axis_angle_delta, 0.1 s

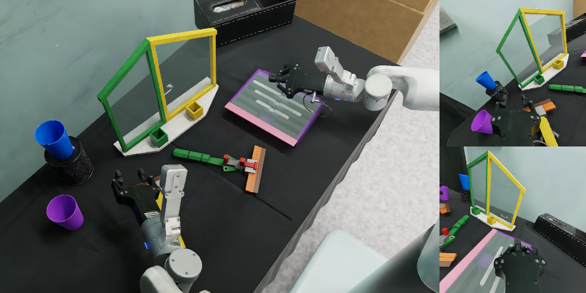R 520 -178 100, 93 31 -18, 35 -90 25, 0. L 591 258 115, 90 -37 -21, -43 -78 -46, 43. Camera 213 419 840, 33 -40 -86, -78 -63 0

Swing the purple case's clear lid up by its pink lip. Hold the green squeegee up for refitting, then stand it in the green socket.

right position: -3.0 1.2 -0.4; rotation: 0.12 0.99 -0.03 2.5
left position: 0.0 0.0 -0.1; rotation: 0.75 0.17 -0.63 5.5; gripper: 4.2
